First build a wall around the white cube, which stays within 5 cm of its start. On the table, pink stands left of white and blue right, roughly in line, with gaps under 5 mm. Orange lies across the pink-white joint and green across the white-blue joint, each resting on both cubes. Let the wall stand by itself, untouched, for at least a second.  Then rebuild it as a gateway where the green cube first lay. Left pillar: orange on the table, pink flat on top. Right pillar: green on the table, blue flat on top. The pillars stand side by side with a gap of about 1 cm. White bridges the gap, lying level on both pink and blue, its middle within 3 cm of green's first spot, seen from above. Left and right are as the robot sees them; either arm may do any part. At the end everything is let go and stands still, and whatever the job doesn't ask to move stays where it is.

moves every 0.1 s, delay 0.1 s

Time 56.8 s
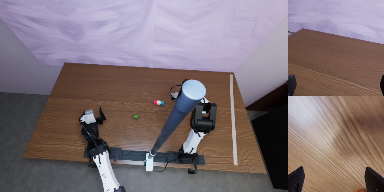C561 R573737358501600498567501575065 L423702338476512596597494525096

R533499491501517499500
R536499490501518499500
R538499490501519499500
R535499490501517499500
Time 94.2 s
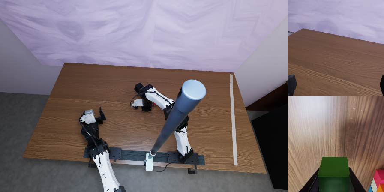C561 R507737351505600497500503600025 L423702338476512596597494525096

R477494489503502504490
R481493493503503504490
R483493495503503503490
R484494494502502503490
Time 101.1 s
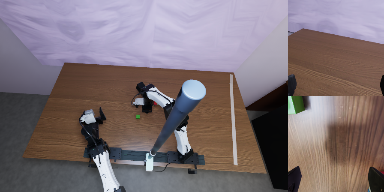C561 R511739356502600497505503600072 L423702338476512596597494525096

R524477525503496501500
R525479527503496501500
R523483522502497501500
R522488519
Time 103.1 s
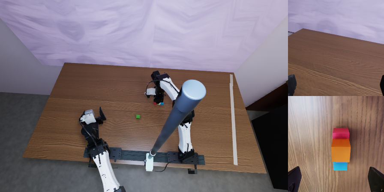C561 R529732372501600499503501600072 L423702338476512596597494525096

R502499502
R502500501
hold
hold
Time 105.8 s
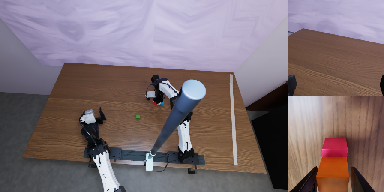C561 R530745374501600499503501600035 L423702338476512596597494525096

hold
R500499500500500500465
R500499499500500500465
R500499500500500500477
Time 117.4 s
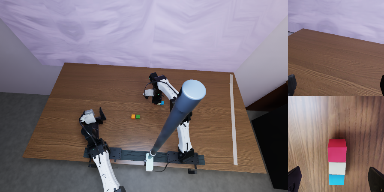C561 R526738373501600500502500600071 L423702338476512596597494525096

R499503501499501500500
R499507501
R498517501
R498525501
R498530502
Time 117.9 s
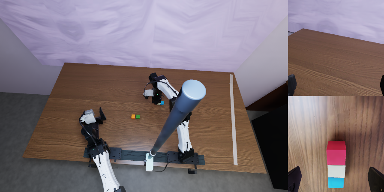C561 R526740374501600499502501600071 L423702338476512596597494525096

R499533500
R499528500
R498521501
R498512502
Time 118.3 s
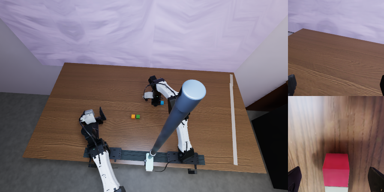C561 R526748373502600498502502600071 L423702338476512596597494525096

R498507501
R499506499501501501484
R500506498500501500484
R500505497500501500490
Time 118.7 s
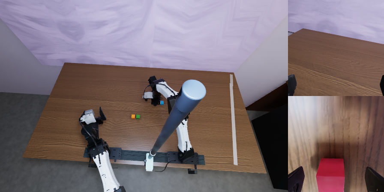C561 R525749375501600500502500600061 L423702338476512596597494525096

R500505497
R500504498
hold
R499499501501501501479
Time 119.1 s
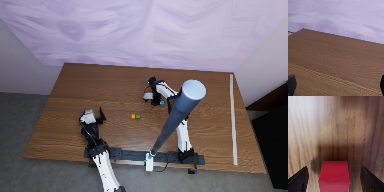C561 R526751374501600499502501600056 L423702338476512596597494525096

R499499500501501500479
R500499500500500500488
R500498500
R500497501
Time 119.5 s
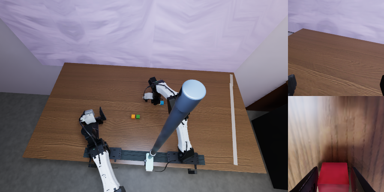C561 R526751374501600499503501600035 L423702338476512596597494525096

R499497500
R500498500500500500466
R500498501500500500466
R500498501500500500476
R500498500500500500476
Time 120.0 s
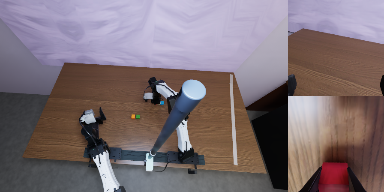C561 R526751374501600499503501600025 L423702338476512596597494525096

R500498500500500500476
R498494503502500501490
R496491507503500501490
R492478507503500502490
R490466506504500502490
R482460495
R474458483
R466463473500499500490
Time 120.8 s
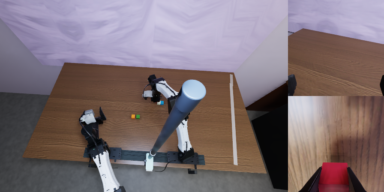C561 R523745375501600501504499600025 L423702338476512596597494525096

R464469469
R466477467
R479484476
R480487475499503500490
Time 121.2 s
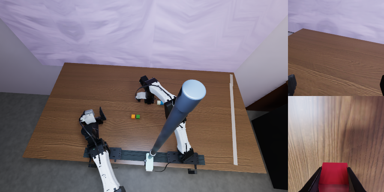C561 R511738367501600501500499600025 L423702338476512596597494525096

R479489472
R474489467499502499490
R475489471
R474488471
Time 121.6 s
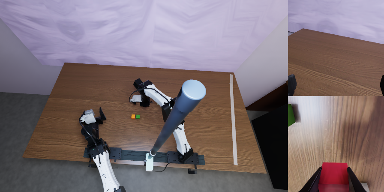C561 R503737359502600499501501600025 L423702338476512596597494525096

R474487473
R473486473
R475486477
R477485482502502502490
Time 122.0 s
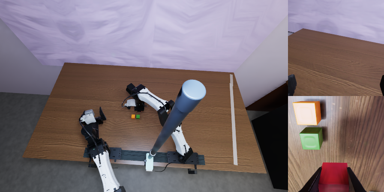C561 R495736351504600498500502600025 L423702338476512596597494525096

R481485487502502502490
R484487489502502502490
R485489489
R488492490
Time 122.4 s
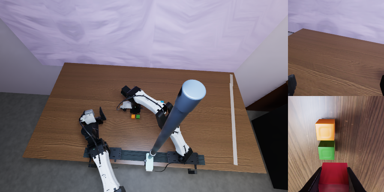C561 R489734346503600499501501600025 L423702338476512596597494525096

R489492492
R492494495
R492495495
R491495495
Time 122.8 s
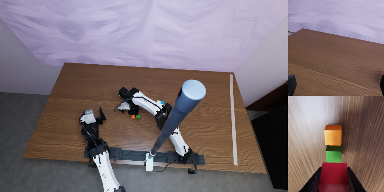C561 R486733344503600499502501600025 L423702338476512596597494525096

R489495494
R490496494
R493498495
R496499497
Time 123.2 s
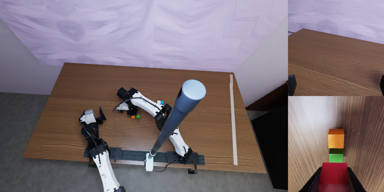C561 R484732343502600500502500600025 L423702338476512596597494525096

R497500499
R497500499
R497500499
R497500499
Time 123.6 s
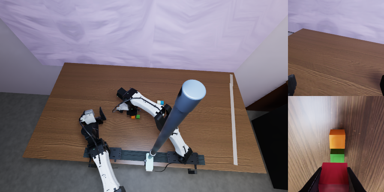C561 R484731343502600500502500600025 L423702338476512596597494525096

R498500500
hold
hold
hold
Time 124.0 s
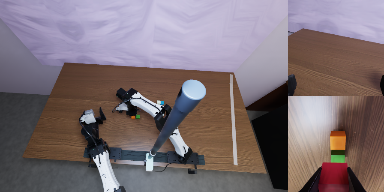C561 R483731342502600500502500600025 L423702338476512596597494525096

R500505500
R500508501
R498517502500500501490
R496527503
R497534503500500501490
R497536503
R497530502
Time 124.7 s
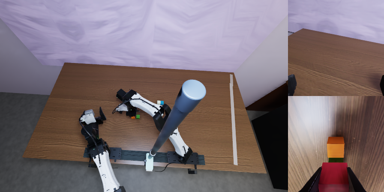C561 R482736343501600501502499600025 L423702338476512596597494525096

R497522502
R498515502
R500511500
R501509499
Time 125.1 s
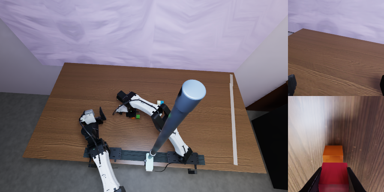C561 R481741344500600502502498600025 L423702338476512596597494525096

R502509498
R503509498
R503509497
R503510497
